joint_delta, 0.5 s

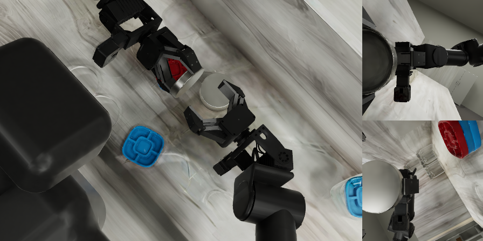R joints -19 -50 57 -97 116 -1 -50, 328 -38 207, 0 100 -1, -87 0 50, 107. L joints -40 41 -79 -75 -27 -56 13, 323 -8 205, -1 -100 -2, -50 2 -87, 84. Camera 145 -180 1201, 11 12 -99, 74 -68 0

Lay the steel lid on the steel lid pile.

R491542513517511496497501 L502499501502502498502489
